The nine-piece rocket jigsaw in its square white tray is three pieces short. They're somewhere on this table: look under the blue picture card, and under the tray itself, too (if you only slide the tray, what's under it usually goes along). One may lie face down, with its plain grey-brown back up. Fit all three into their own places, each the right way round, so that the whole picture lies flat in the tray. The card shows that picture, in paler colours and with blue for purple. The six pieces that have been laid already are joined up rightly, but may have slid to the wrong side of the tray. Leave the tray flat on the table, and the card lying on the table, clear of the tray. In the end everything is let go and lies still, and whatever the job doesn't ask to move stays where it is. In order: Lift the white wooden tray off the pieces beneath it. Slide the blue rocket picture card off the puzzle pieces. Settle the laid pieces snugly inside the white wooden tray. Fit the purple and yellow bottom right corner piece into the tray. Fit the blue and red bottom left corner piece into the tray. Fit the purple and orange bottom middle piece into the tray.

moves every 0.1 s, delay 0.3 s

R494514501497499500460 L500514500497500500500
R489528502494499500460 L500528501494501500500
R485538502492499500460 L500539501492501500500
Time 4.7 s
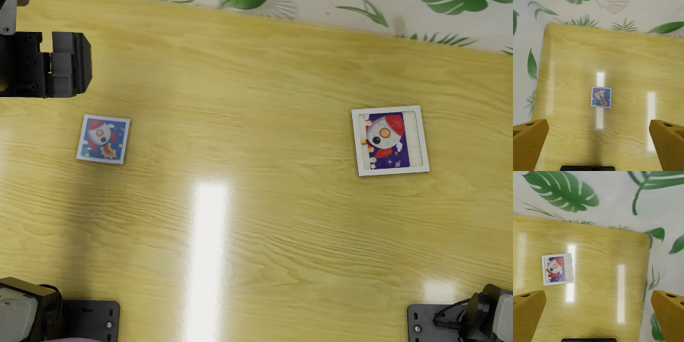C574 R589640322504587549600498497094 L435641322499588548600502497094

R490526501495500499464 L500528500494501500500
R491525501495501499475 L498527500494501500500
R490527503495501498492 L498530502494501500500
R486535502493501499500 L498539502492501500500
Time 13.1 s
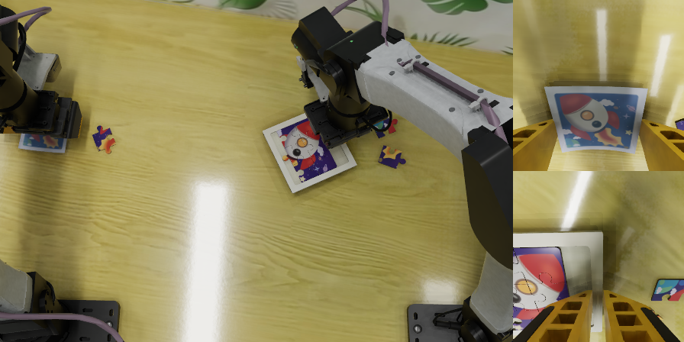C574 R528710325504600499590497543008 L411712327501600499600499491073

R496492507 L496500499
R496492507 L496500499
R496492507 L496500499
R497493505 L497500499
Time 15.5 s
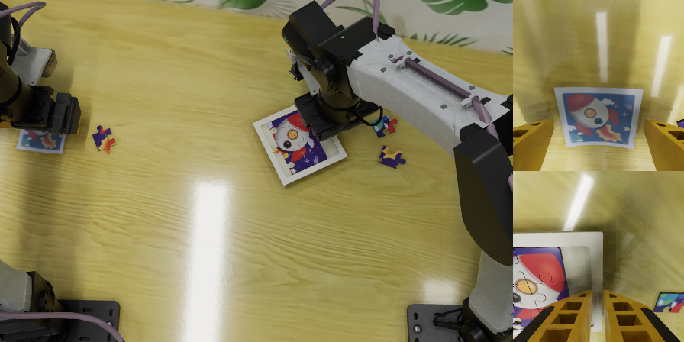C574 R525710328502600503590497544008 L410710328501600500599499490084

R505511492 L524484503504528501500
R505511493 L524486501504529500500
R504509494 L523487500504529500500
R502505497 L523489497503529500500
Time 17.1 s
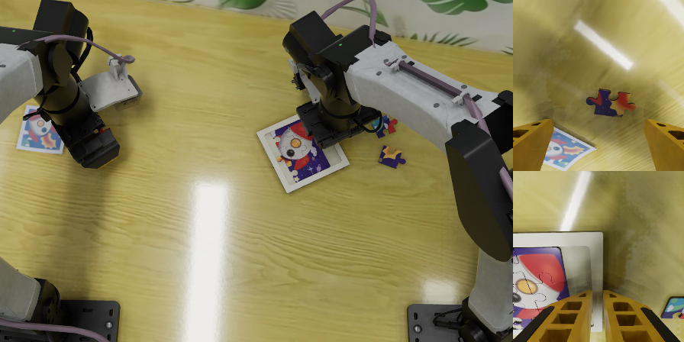C574 R526713326504600500590497544008 L429709325500600498555498417084

L512494498502513500500
L510493499502510499500
L507493500502507499500
L505493500502505499500
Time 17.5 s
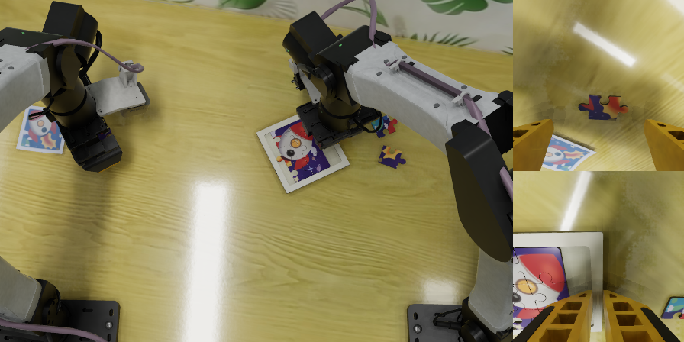C574 R526714326504600501590497544008 L432709325500600497546498411084

L506493500502504499500
L506493500502504499500
L505493500502503499500
L505493501502503499500
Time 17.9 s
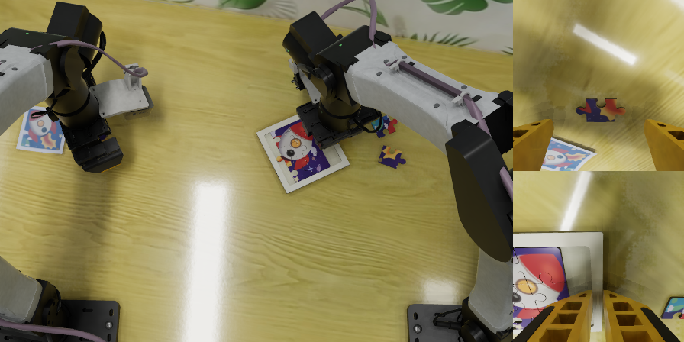C574 R526714326504600501590497544008 L432709325500600497542498409084

L503494501
L503496501
L502498501
hold
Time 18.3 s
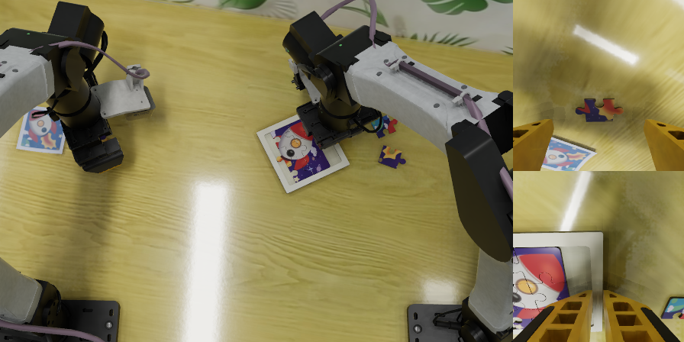C574 R526714326504600501590497544008 L433708324500600498540498408084

hold
hold
R500500500500500500515
R500500500500500500515
R500500500500500501512
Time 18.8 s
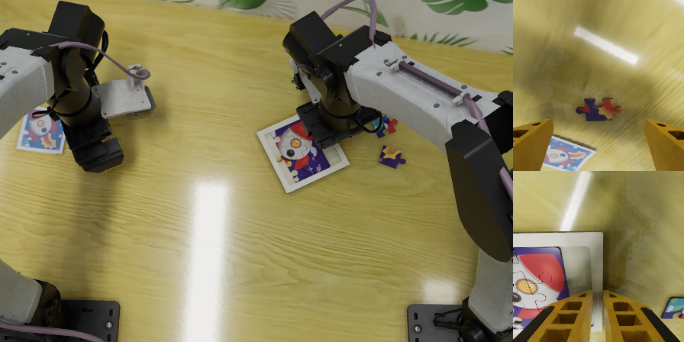C574 R526714326504600501590497544008 L433708325500600499539499408084

R497500499
R497500499
R497500499
R492489508503500505500
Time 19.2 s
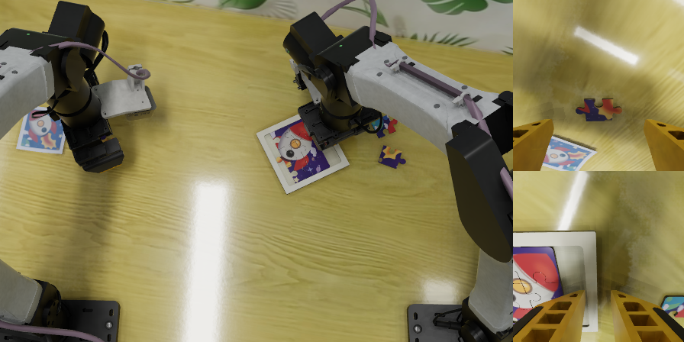C574 R527714327505600502590495544022 L434708325500600499539499408084

R486477517507500507500
R487473516506500507500
R489470515506500505500
R486473508506500503500
R485478502506500502500
R483482498505500502500
R487482501505501502500
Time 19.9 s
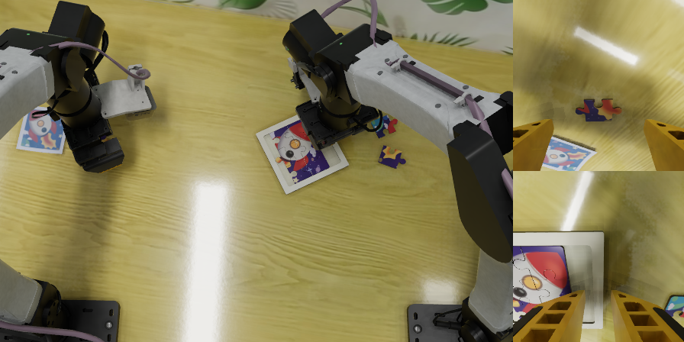C574 R526713326503600500590498544022 L434708325500600499539499408084

R490484500505501501500
R492485500505502501500
R492486498504501500500
R493486499504502500500
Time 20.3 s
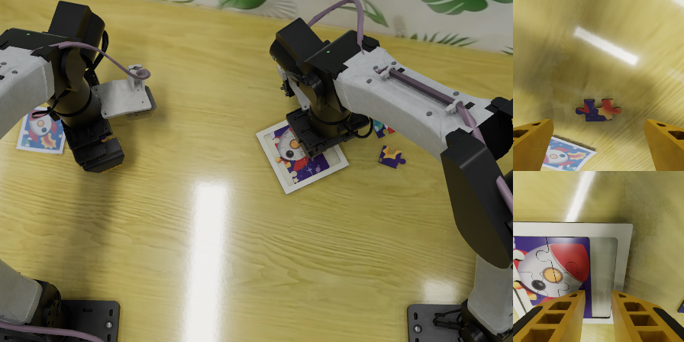C574 R522712323503600499589498545022 L434708324500600499539499408084

R494487500504502500500
R494488500504502500500
R494488499504501500500
R495488501504501501500
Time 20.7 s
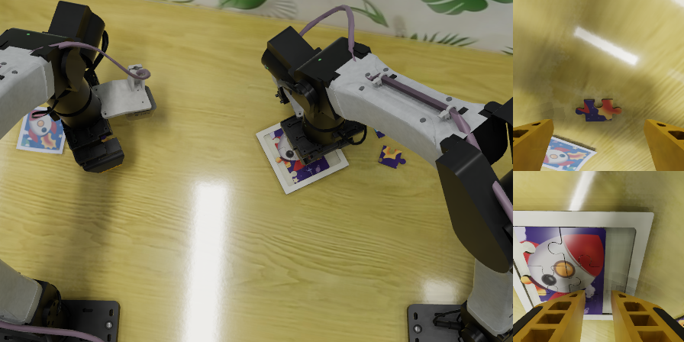C574 R520712320504600498589498546022 L434708324500600499539499408084

R496487504504501501500
R497486506505501501500
R497486507505501501500
R497486507505501501500
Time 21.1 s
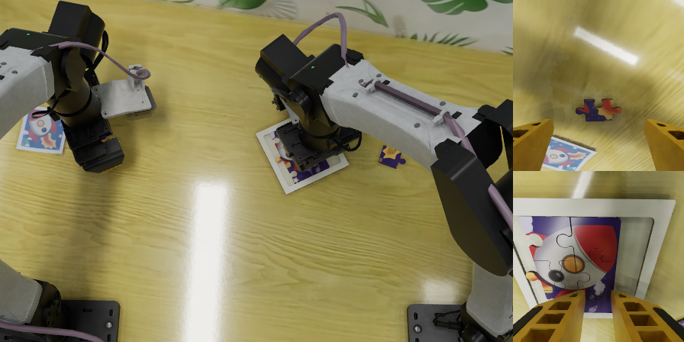C574 R519713318504600497589497546022 L434708325500600499539499408084

R497486507505501501500
R497487507505501501500
R497489507504501501500
R498493506503501500500
R499496506
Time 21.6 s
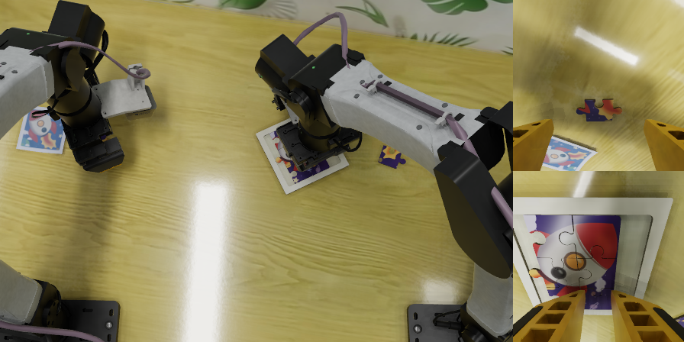C574 R519711318503600498589498545022 L434708325500600499539499408084

R498497506
R499498504
R499499503
hold
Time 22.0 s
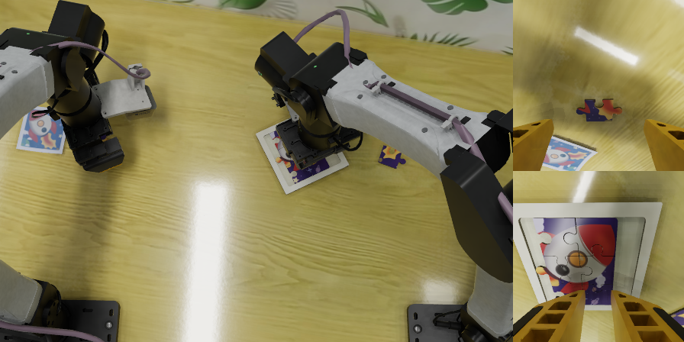C574 R519710318503600500590497544022 L434708325500600499539499408084

hold
hold
hold
R500501500500499500540
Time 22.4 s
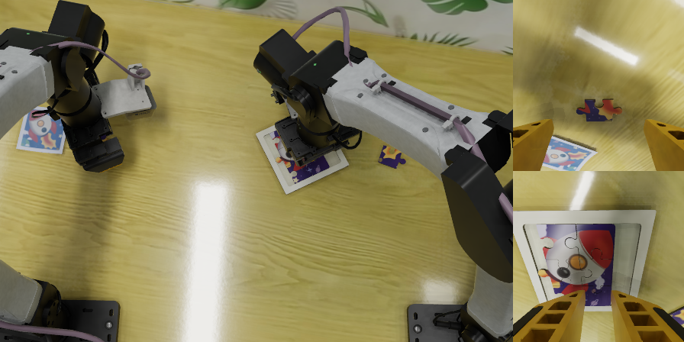C574 R518709319503600501590497544022 L434708325500600499539499408084

R500501500500499500540
R500501500500499500540
R500501499500500500533
R500501499500500500522
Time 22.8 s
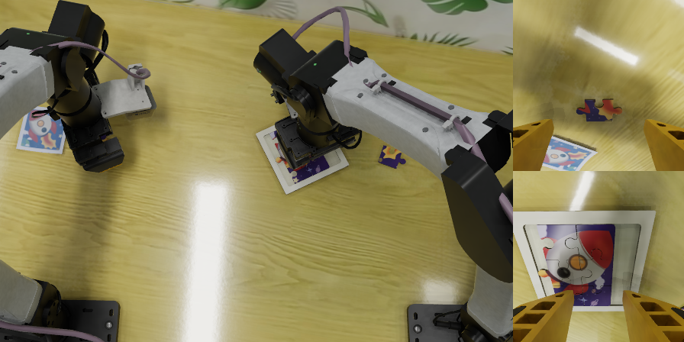C574 R518709319503600501590497544052 L434708325500600499539499408084

R501501499499500500506
hold
hold
hold
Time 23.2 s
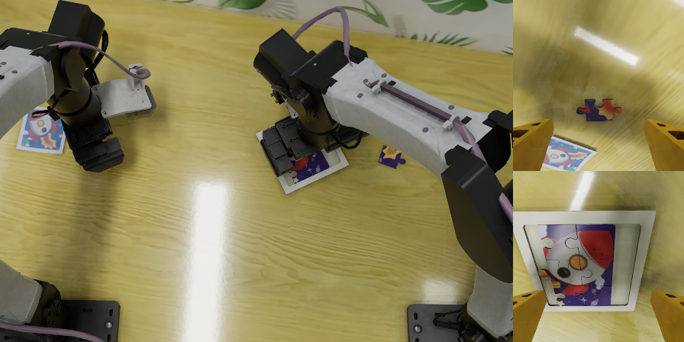C574 R518709319503600501590497544093 L434708325500600499539499408084

R500504499
R500507498
R501509496
R501512495
R502515494
R504517492
R504516492497500498500
R505514492497500498500
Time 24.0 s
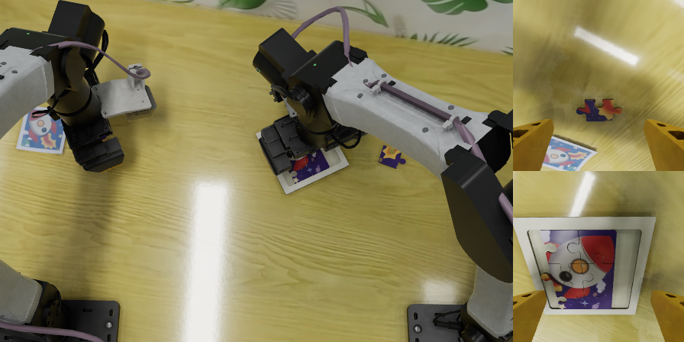C574 R518710320502600502590497544093 L434708325500600499539499408084

R504513492497500498500
R505513492497500498500
R504512492497500498500
R504512492497500498500
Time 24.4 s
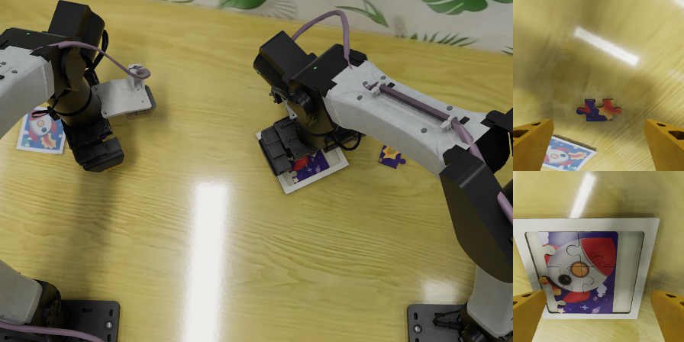C574 R518711320502600503590497544093 L434708325500600499539499408084

R503509494497500498500
R502507496
R501505498
R501503498
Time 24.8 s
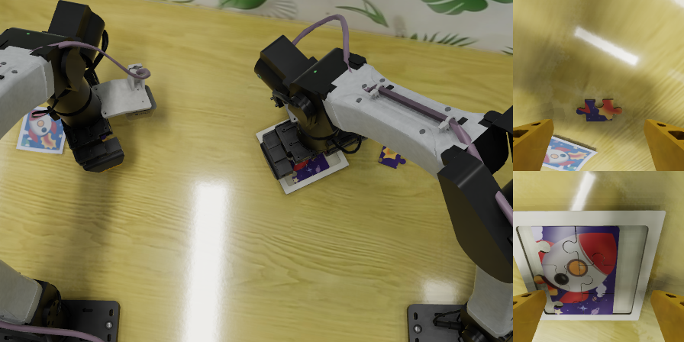C574 R518712319502600502590497544093 L434708325500600499539499408084

R500502499
hold
hold
R500501499500500500477
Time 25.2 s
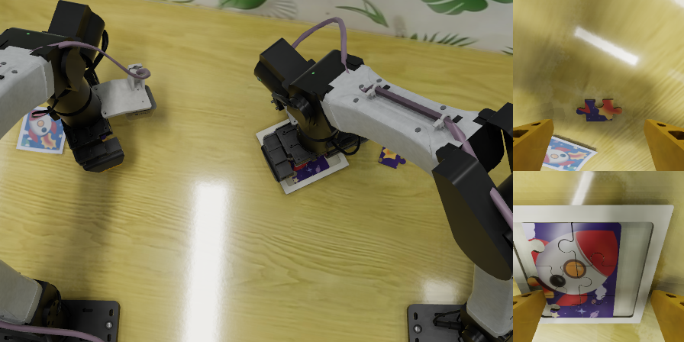C574 R519713318504600501590497544093 L434708325500600499539499408084

R500501499500500500477
R501501500500500500488
hold
hold
hold
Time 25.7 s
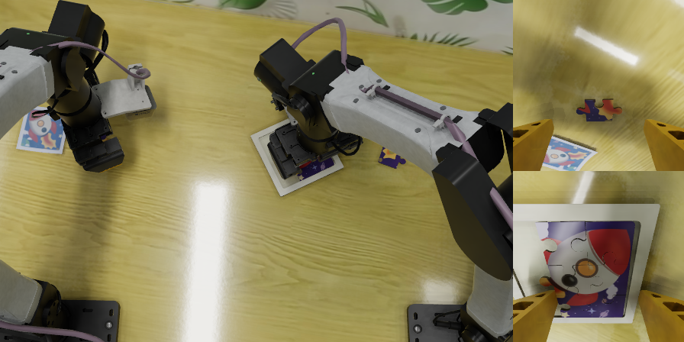C574 R519714318503600501590497544072 L434708325500600499539499408084

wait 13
R501500500500500500494
R500500500500501500494
R500500500500500500495
R500500499
R500501499
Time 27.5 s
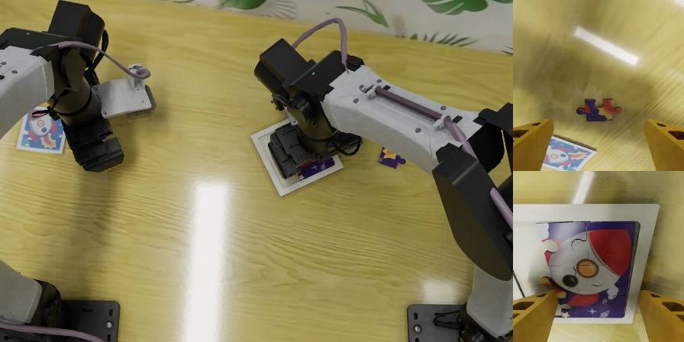C574 R519714318503600501590497544068 L434708325500600499539499408084

R500500499
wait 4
R500500499500500500509
R500500499500500500509
R500501499499500500506
hold
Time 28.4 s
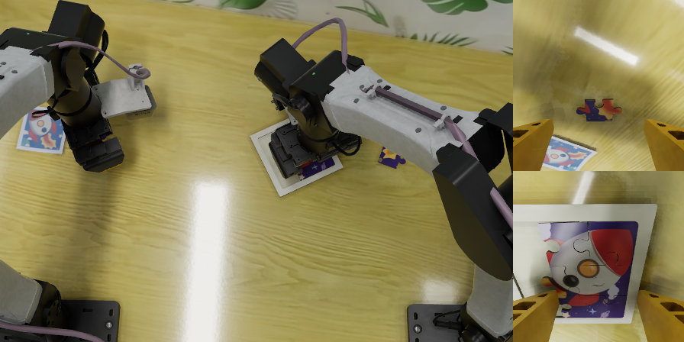C574 R519714318503600501590497544070 L434708325500600499539499408084

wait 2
R493489507503500503500
R487478516507500506500
R488473515506500505500
R489470513506500505500
R500470512506493505500
R513473509505486504500
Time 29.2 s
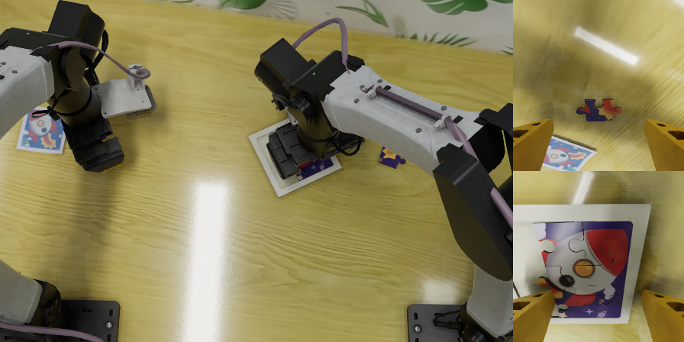C574 R518713319503600501590497544076 L434708325500600499539499408084

R522473506505480504500
R531476504504477503500
R533480503503475502500
R532482502503473502500
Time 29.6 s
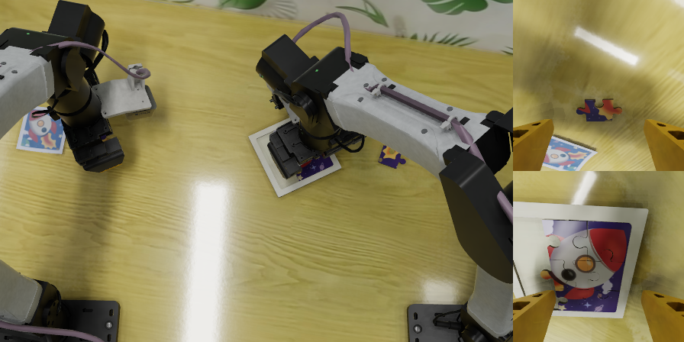C574 R520711319502600502586497551076 L434708325500600499539499408084

R532484502503473503500
R532485502503472503500
R529486503504474503500
R525487503504476503500
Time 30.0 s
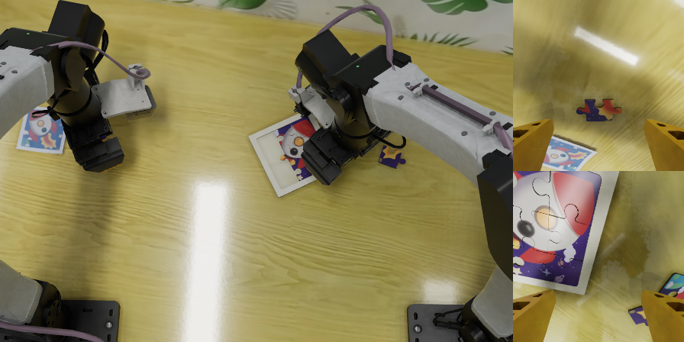C574 R532710318503600500573498568076 L434708325500600499539499408084

R520488504504479503500
R512486507505485503500
R509487508505488503500
R508487508506490503500
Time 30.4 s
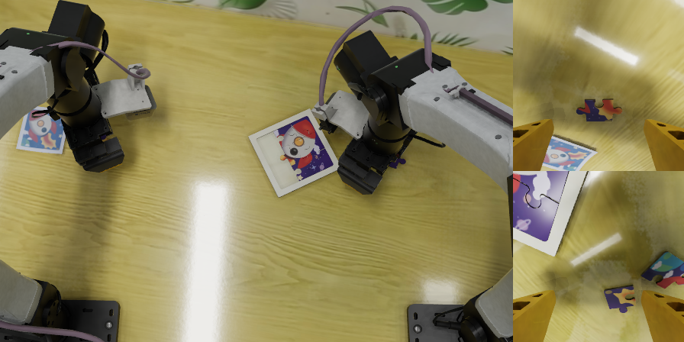C574 R543711315504600497553500585076 L434708325500600499539499408084

R509487508506491503500
R508487509506492503500
R508486510506492503500
R508487510506493502500
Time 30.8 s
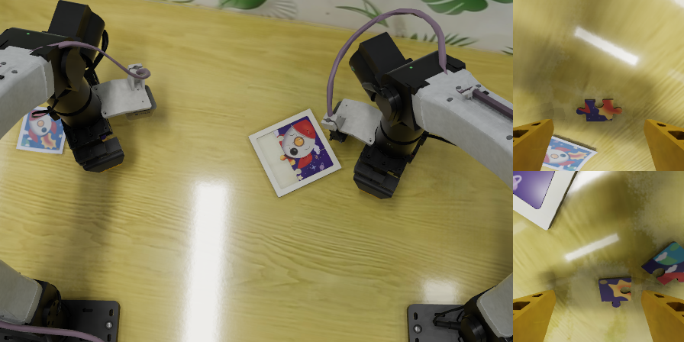C574 R546712315504600496545502589076 L434708325500600499539499408084

R508487510506493502500
R506487510507495502500
R504486511507497502500
R502485511507498502500
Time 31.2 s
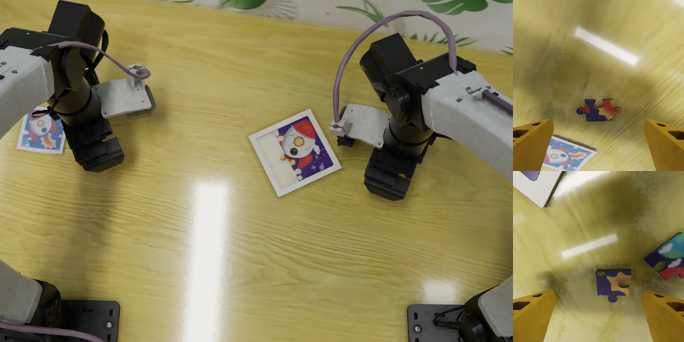C574 R548712314504600496538503592076 L434708325500600499539499408084

R501485512507499502500
R501485512507500502500
R501486512507500502500
R500488510506500502500
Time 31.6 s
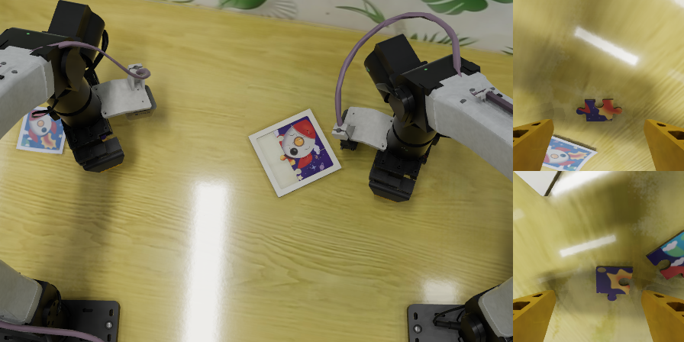C574 R549712314503600496535503594076 L434708325500600499539499408084

R500492508504500501500
R499495505
R499497505
R499497504
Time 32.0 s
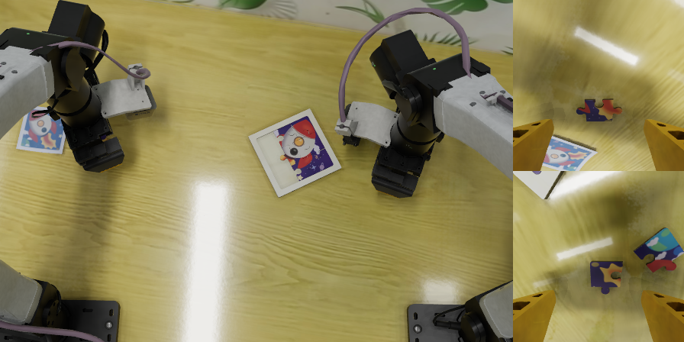C574 R549710315502600500535500594076 L434708325500600499539499408084

R499497504
R499497504
R499498503
R499499502
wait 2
